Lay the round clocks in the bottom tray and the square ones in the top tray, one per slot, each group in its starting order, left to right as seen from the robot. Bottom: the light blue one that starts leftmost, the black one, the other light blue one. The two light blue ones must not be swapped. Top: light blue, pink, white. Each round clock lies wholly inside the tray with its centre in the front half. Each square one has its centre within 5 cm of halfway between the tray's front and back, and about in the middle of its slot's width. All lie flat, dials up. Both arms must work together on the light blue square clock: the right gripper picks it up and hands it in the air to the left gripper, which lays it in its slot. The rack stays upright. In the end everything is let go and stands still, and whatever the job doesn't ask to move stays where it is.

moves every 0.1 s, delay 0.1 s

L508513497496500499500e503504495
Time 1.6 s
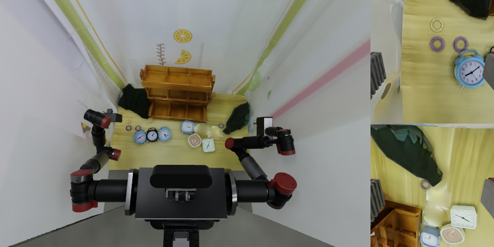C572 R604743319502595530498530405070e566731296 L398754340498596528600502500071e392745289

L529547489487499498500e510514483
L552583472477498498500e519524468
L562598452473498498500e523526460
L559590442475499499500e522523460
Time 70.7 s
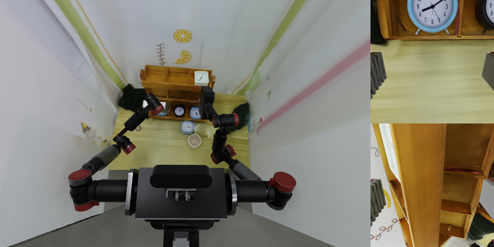C572 R525720364489563577495577436069e546734279 L461773361502599516599500490070e417732304

R496511491e499507488
R500502499
hold
hold
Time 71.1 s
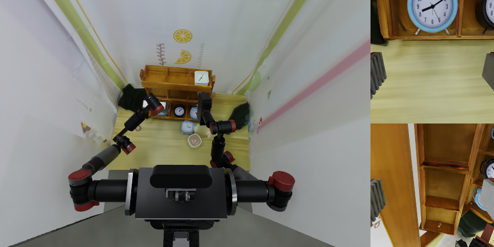C572 R523724360488563576496577436069e546739272 L461773361502599516599500490070e417732304

hold
R501502500e501502498
R503511502e504507493
R505521504501500499500e508513486
R507532504502500497500e512519477
R509541502502499496500e515522469
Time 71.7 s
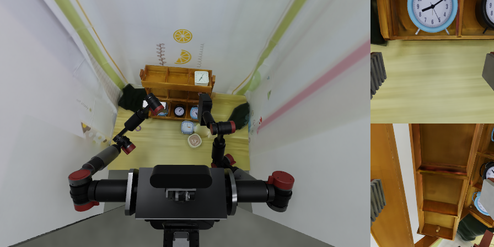C572 R525730361489562577496578437069e548742267 L461773361502599516599500490070e417732304

R509549497501499496500e517523462
R508554491501498496500e519522456
R506558484502497496500e522521448
R505560475501496496500e524516443
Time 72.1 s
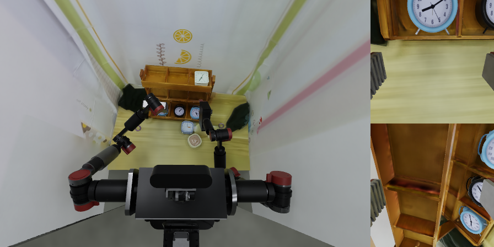C572 R528751359491560579502580439069e555751250 L461773361502599516599500490070e417732304

R502559468501494496500e524511440
R499555461501494497500e524505438
R497551454500494498500e523498439
R495544451500493499500e523493442
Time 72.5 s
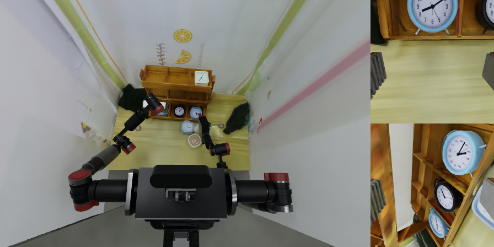C572 R528774345487559580511581442069e565755226 L461773361502599516599500490070e417732304

R494537451499493500500e521489448
R494528456499494501500e518487457
R495521461499495501500e515487464
R496513471500496501500e511489474
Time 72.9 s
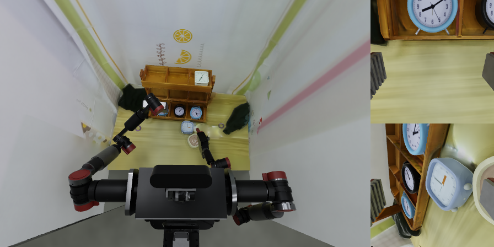C572 R525788326479559578516581443069e573751205 L461773361502599516599500490070e417732304

R497508482e507493485
R499503494e502498495
hold
hold
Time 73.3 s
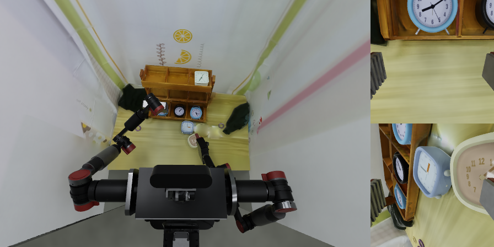C572 R524790319477559577516581444069e576748199 L461773361502599516599500490070e417732304

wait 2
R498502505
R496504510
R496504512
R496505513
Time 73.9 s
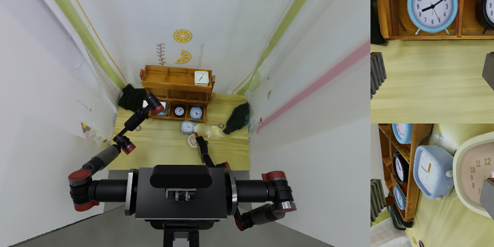C572 R523791322476559578517581444069e575749201 L461773361502599516599500490070e417732304

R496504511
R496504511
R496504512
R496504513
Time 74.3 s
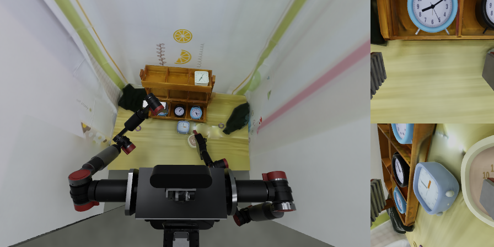C572 R521794327476559578517581444069e573752206 L461773361502599516599500490070e417732304

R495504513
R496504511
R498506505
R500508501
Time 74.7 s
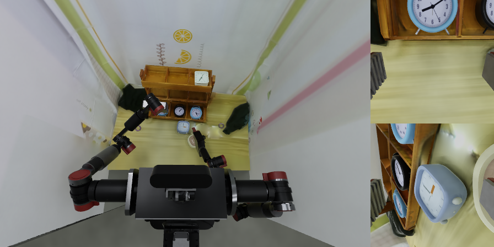C572 R520796331476559577517581444069e572753211 L461773361502599516599500490070e417732304

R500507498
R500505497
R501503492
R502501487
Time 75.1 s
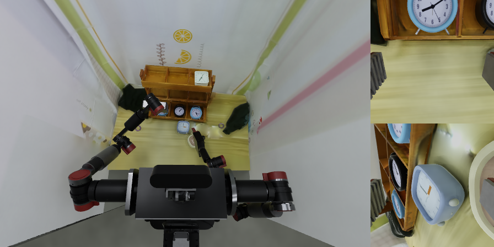C572 R520797331476558578516582444069e572753210 L461773361502599516599500490070e417732304

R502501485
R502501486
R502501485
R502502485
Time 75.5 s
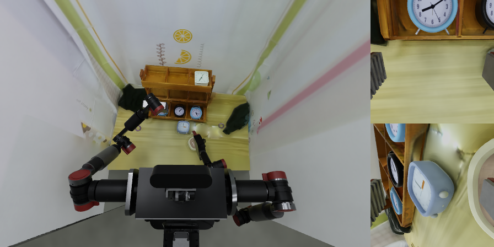C572 R521797325476558578516582445069e573751205 L461773361502599516599500490070e417732304

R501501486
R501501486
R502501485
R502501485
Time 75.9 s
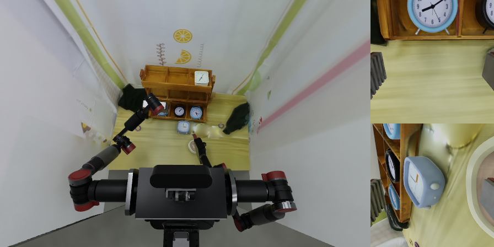C572 R521797320476558578516582445069e574748199 L461773361502599516599500490070e417732304

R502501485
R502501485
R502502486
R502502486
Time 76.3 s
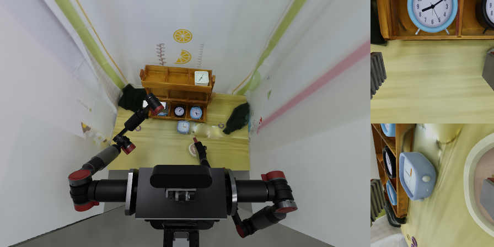C572 R521797314476558578516582445069e575745194 L461773361502599516599500490070e417732304

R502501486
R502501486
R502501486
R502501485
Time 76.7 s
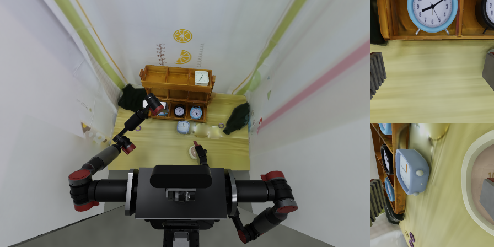C572 R522797308476558578516582445069e575741189 L461773361502599516599500490070e417732304

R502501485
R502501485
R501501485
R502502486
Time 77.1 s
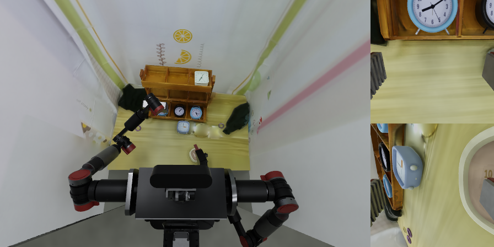C572 R522797302476558578516582445069e576736184 L461773361502599516599500490070e417732304

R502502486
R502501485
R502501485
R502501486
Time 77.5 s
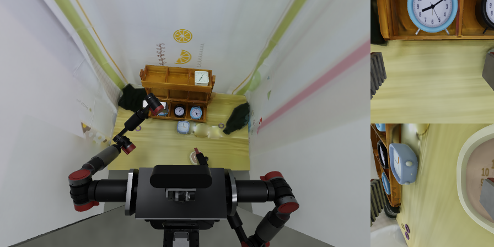C572 R523797296476557578516582445069e575731179 L461773361502599516599500490070e417732304

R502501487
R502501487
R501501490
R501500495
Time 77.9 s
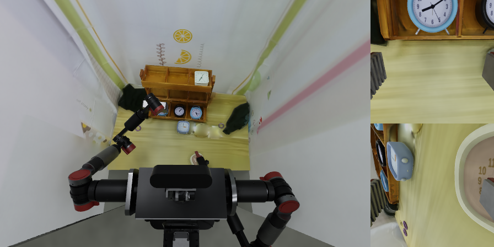C572 R524797291476558578517582445069e575726176 L461773361502599516599500490070e417732304

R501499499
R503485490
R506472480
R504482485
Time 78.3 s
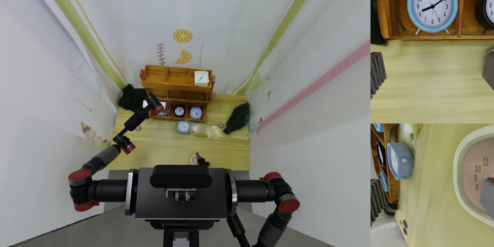C572 R525793287477559578516581444069e575723173 L461773361502599516599500490070e417732304

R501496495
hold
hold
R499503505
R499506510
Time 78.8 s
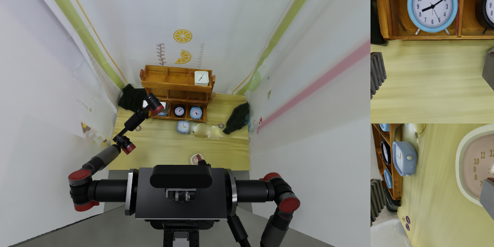C572 R525790285477558578516581444069e576719170 L461773361502599516599500490070e417732304

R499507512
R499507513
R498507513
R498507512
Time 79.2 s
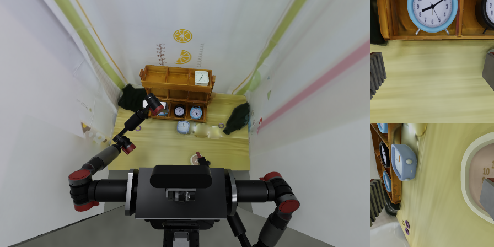C572 R525793290477558578516581444069e576725174 L461773361502599516599500490070e417732304

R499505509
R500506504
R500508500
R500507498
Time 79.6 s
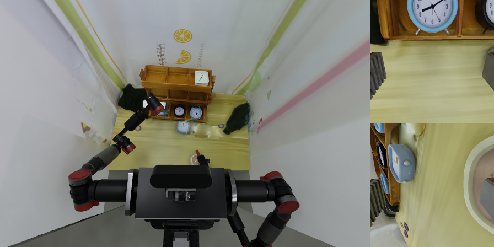C572 R525796293477559577517581444069e576728177 L461773361502599516599500490070e417732304

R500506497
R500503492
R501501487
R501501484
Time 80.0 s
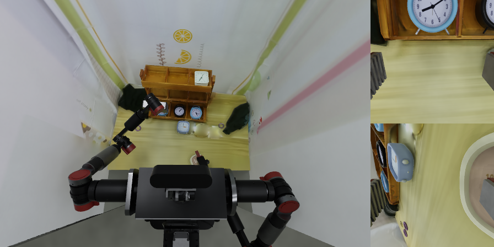C572 R524797291476557578517582445069e576727176 L461773361502599516599500490070e417732304

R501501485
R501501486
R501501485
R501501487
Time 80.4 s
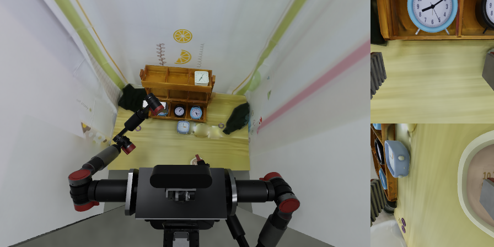C572 R525797285476557578517582445069e574721172 L461773361502599516599500490070e417732304

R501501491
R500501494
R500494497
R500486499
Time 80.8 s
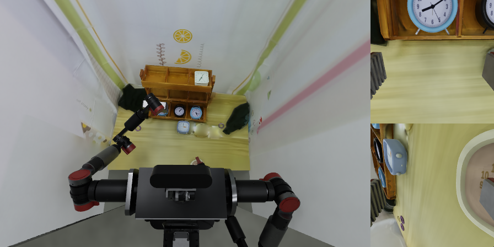C572 R525797282476558578517581444069e572715170 L461773361502599516599500490070e417732304

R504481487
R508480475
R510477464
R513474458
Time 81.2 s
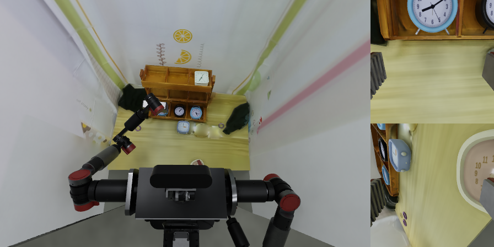C572 R527789274477558578516581444069e573705166 L461773361502599516599500490070e417732304

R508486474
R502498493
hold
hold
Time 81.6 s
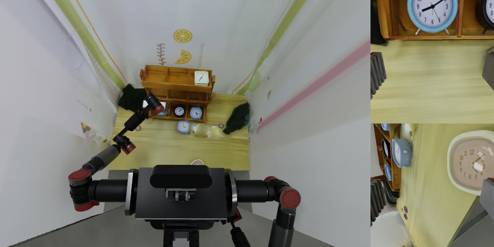C572 R530784266477559577516581444069e571691162 L461773361502599516599500490070e417732304

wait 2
R497500499e500501500
R490503498501498502500e501506500
R482507495503497505500e503513501
R475509493506495506500e504519502
R471511491507495509500e505524504
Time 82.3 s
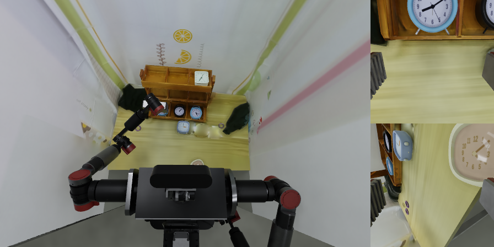C572 R524786265472555579515584447069e572695163 L461773361502599516599500490070e417732304

R471512491508495509500e506528506
R475514490508496509500e507532508
R481515490509498509500e507534510
R489516491510499508500e507535512
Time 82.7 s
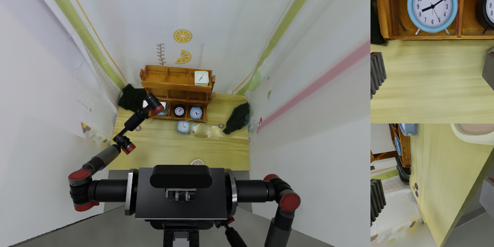C572 R513792260460540582506591458069e575707166 L461773361502599516599500490070e417732304

R498518494510501506500e507536515
R508518496510502504500e508535517
R515520498510503502500e508534518
R522519501510505500500e507531519
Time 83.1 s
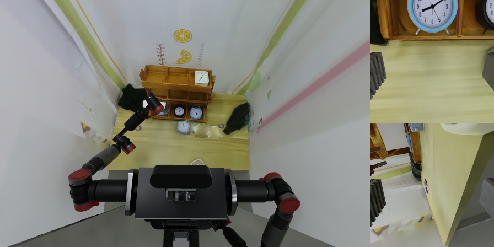C572 R513799257459525588499596472069e578722172 L461773361502599516599500490070e417732304

R527518503509506499500e506528519
R530516504508506497500e506524518
R528513505507505496500e506520516
R525511504506505497500e505517514
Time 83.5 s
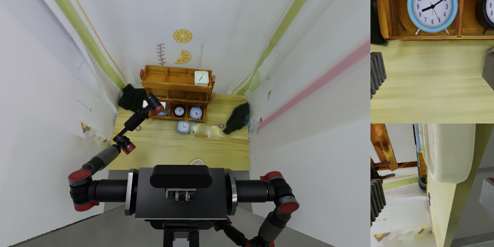C572 R524807258467514593500599485069e580733180 L461773361502599516599500490070e417732304

R520507504504504498500e503512511
R511503503502502498500e502505505
R504501500e501502502
hold
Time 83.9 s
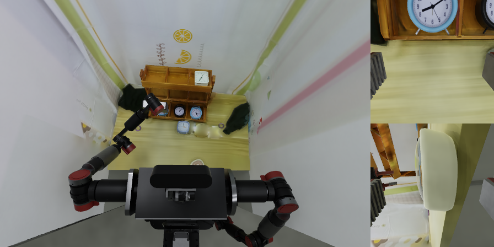C572 R531809259472510595503599490069e582737183 L461773361502599516599500490070e417732304

hold
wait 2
R498501505
R494502511
R493503513
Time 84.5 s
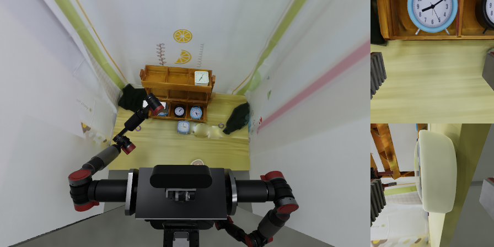C572 R531810260472510595503599490069e582738184 L461773361502599516599500490070e417732304

R493502512
R493502512
R493502512
R495501509
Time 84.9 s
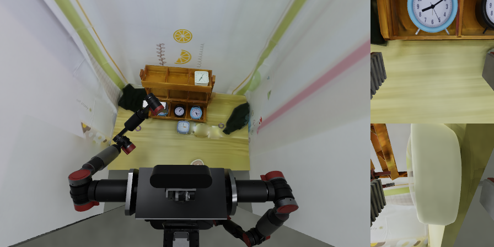C572 R528811265472510595503599490069e580740186 L461773361502599516599500490070e417732304

R498501505
R499501504
R499500503
hold
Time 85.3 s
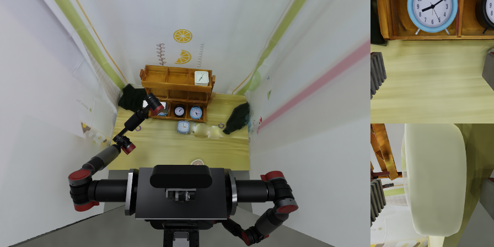C572 R527811268472510595503599490069e579741187 L461773361502599516599500490070e417732304

R500500500500500500486
R500499500500500500486
R500499500500500500480
R500499500500500500484
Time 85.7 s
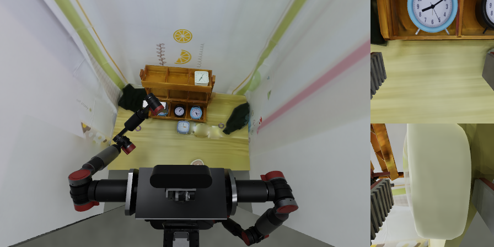C572 R527811268472510595503600491054e579741187 L461773361502599516599500490070e417732304

R500499499500500500472
R500499500500500500477
R500499500500500500483
R500500500500500500483
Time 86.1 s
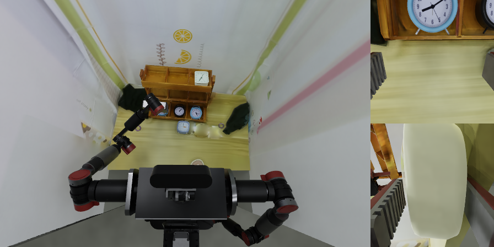C572 R527811268472510595503600490040e579740187 L461773361502599516599500490070e417732304

R500500500500500500483
R500491500
R500482501
R500473513500500500485
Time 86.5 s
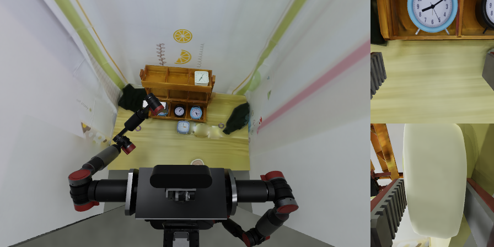C572 R527808269472510595503599490038e580739185 L461773361502599516599500490070e417732304

R500466526500500500485
R500479517500500500485
R500494504
hold
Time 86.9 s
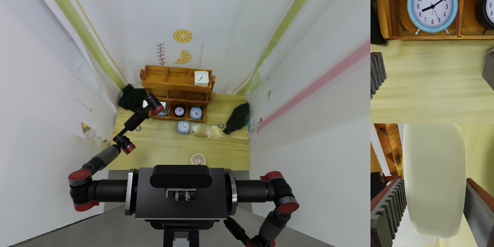C572 R527798276472510596503600491038e582733180 L461773361502599516599500490070e417732304

hold
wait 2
R496485517499499500490
R492470535498499501490
R492463540498499501490
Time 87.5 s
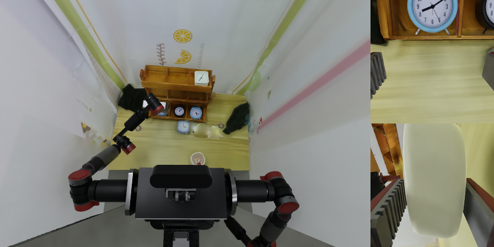C572 R526794281471511595503599489038e583732179 L461773361502599516599500490070e417732304

R493463539498499501490
R494461538498499501490
R494463536497498500490
R495462535498498500490
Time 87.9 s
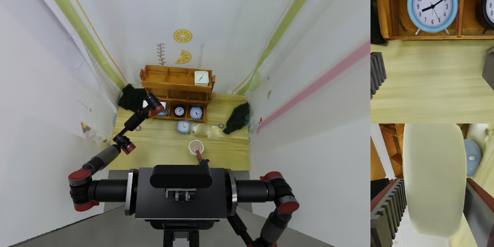C572 R523778297469514594502599486038e583732178 L461773361502599516599500490070e417732304

R496461534498498501490
R496459533497497501490
R497455533498497501490
R497458531498496501490
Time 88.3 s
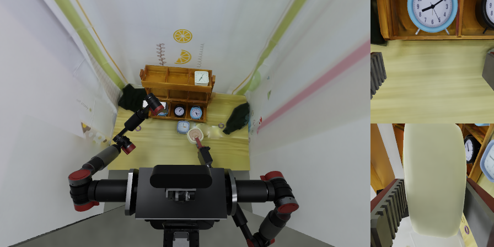C572 R521761312466517592502598482038e583737183 L461773361502599516599500490070e417732304

R497457530498496501490
R497456529498495500490
R496456529498495500490
R495456530498495501490
